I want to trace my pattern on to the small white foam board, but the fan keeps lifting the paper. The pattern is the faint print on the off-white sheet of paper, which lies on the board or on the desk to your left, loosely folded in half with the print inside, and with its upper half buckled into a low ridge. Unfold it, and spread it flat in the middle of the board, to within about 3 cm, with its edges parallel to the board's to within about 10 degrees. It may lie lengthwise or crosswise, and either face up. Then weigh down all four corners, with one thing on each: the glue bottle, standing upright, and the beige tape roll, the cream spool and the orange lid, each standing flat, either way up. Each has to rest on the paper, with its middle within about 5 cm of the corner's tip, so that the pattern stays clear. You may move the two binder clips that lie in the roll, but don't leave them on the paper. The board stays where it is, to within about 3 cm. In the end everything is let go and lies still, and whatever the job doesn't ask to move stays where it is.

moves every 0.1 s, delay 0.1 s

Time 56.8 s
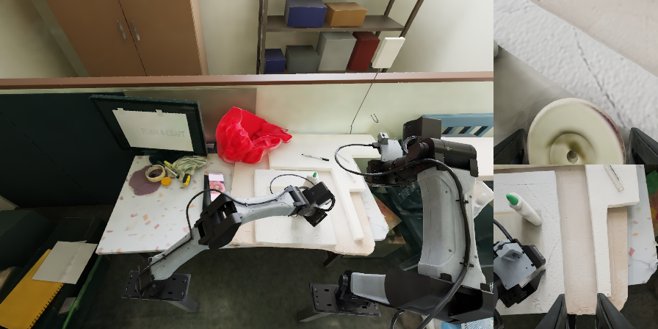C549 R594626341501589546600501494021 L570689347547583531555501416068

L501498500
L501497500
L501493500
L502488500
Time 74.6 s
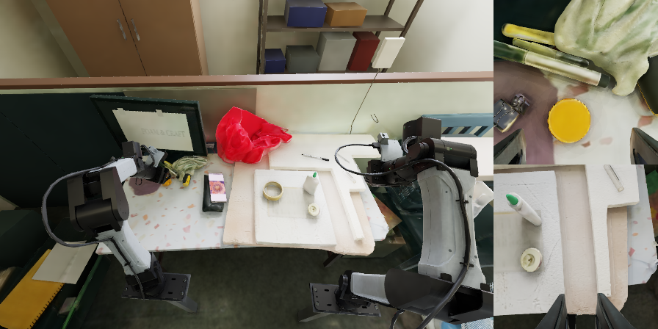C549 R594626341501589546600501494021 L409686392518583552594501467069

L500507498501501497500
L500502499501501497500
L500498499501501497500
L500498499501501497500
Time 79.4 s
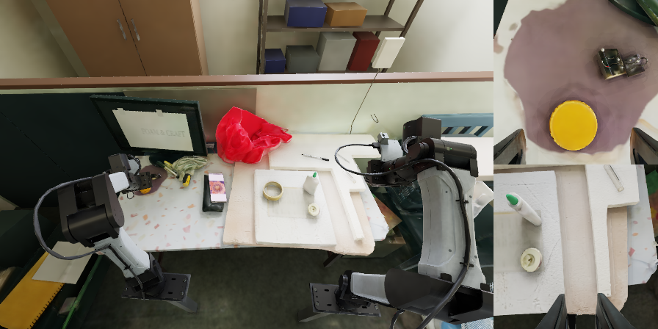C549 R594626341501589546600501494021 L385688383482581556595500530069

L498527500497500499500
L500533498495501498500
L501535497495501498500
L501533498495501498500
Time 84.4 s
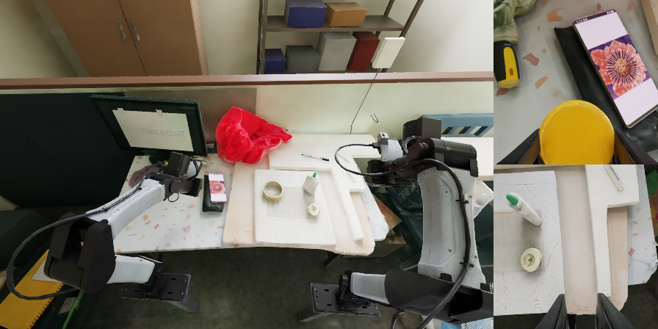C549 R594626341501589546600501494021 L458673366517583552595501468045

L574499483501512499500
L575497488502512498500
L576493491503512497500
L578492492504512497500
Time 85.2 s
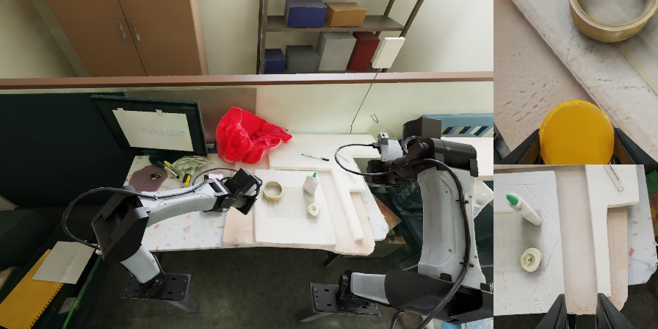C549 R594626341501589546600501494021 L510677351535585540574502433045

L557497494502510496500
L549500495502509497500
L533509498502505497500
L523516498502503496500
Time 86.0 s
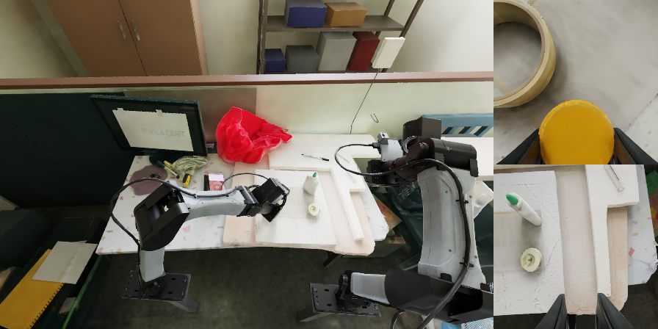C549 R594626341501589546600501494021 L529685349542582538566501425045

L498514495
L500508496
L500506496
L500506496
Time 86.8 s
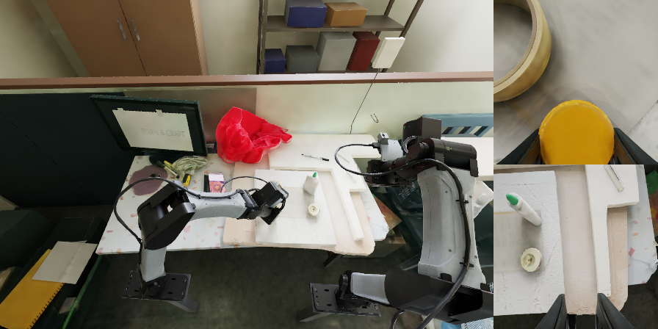C549 R594626341501589546600501494021 L529688348542583538566501425045

L500502498
hold
hold
L500500499499500500516
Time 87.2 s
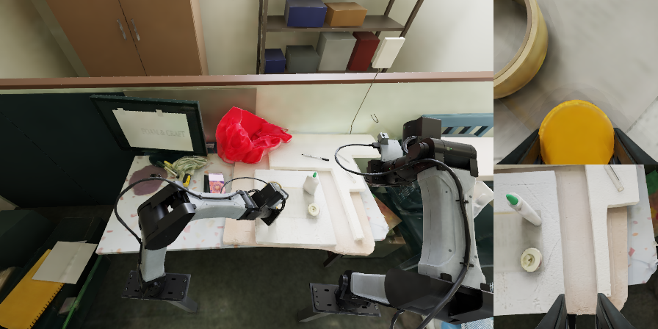C549 R594626341501589546600501494021 L529689348542583538566501425045

L500500500499500500516
L500500500500500500509
hold
hold
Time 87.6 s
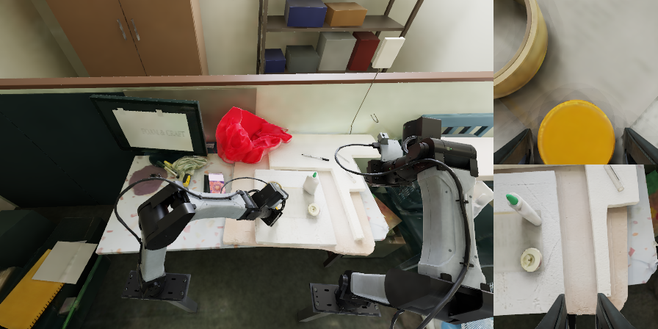C549 R594626341501589546600501494021 L529689348542583538566501425060

hold
L500499500
L500497500
L500493500
L501489501
L502479502
L505469503
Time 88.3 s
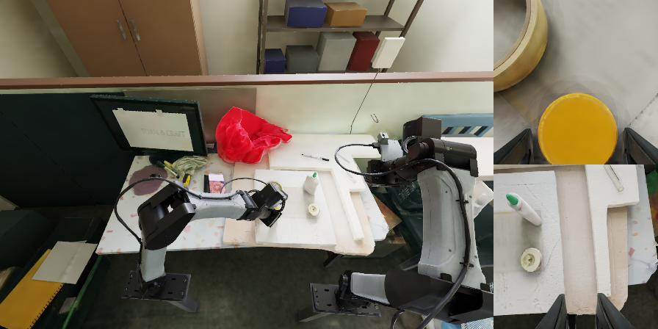C549 R594626341501589546600501494021 L527690347539585536566502425060

L505457503502500497500
L505444504503500495500
L496438503505501492500
L486436501506501491500
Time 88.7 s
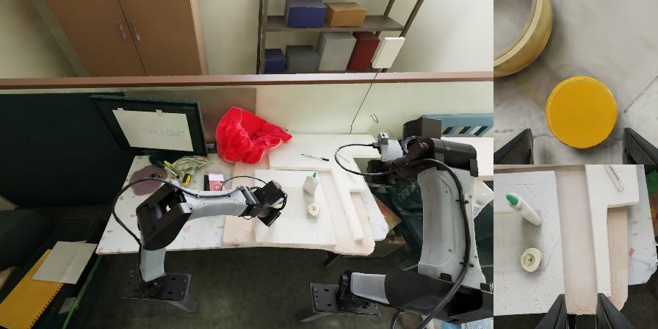C549 R594626341501589546600501494021 L525684346536587534566503425060

L465443495505502492500
L446455488503503496500
L439464489502503498500
L445466489503504497500
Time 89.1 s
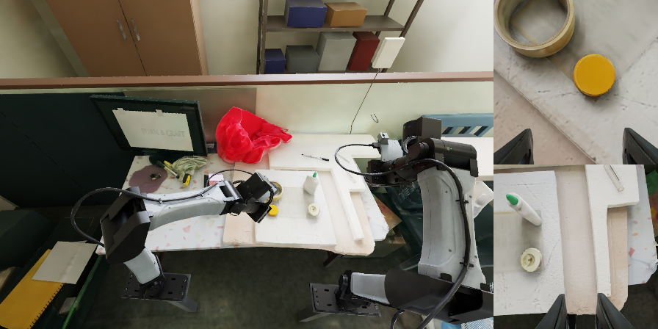C549 R594626341501589546600501494021 L511670342540585535566501425060

L457472491503504497500
L464477492502504498500
L475483495502504498500
L482486496502504498500
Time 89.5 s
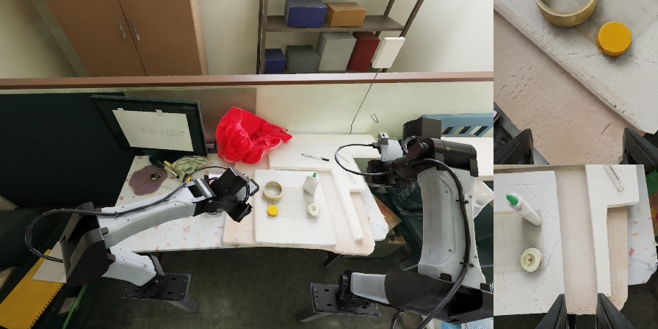C549 R594626341501589546600501494021 L498664340542584535564500424060

L490489498502503499500
L493491499502502499500
L495492501
L496492501
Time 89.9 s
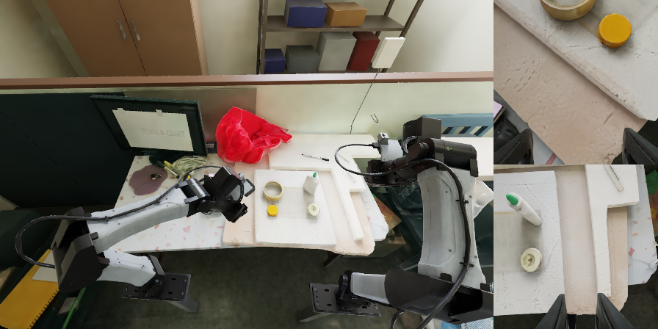C549 R594626341501589546600501494021 L497663339542584534563500422060

L496492501
L495492501
L496493501
L498496501
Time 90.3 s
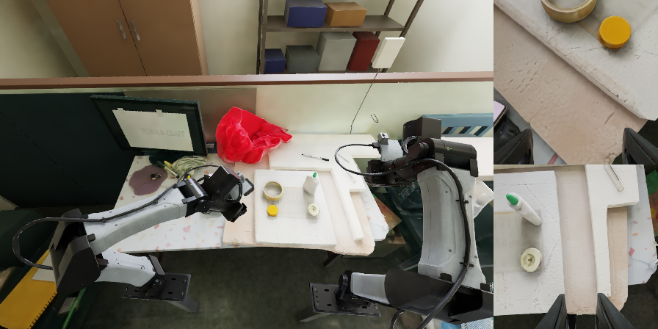C549 R594626341501589546600501494021 L496661339544583535563500422060

hold
hold
hold
hold
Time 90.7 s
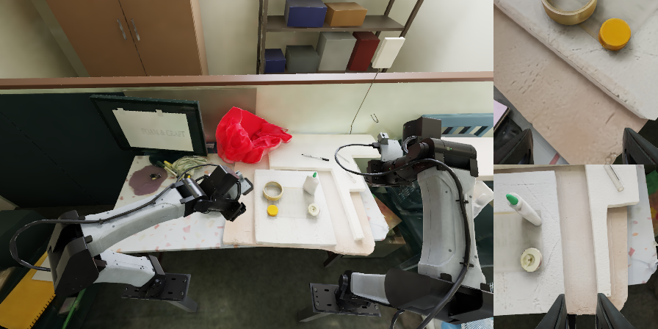C549 R594626341501589546600501494021 L496661339544583535562501422060

hold
hold
hold
hold
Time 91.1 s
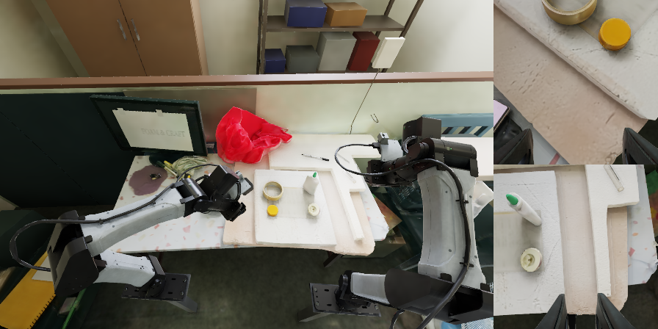C549 R594626341501589546600501494021 L496661339544583535562501422060

hold
hold
hold
hold
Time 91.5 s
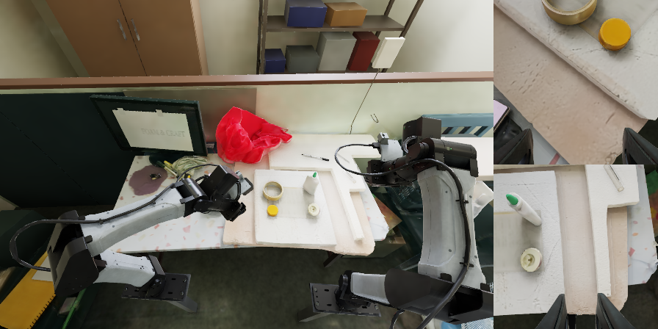C549 R594626341501589546600501494021 L496661339544583535562501422060

hold
hold
hold
hold
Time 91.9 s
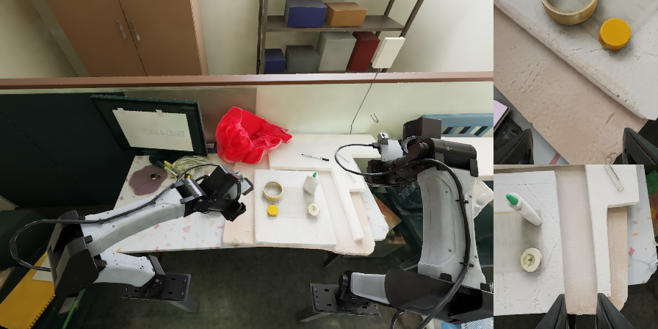C549 R594626341501589546600501494021 L496661339544583535562501422060

done
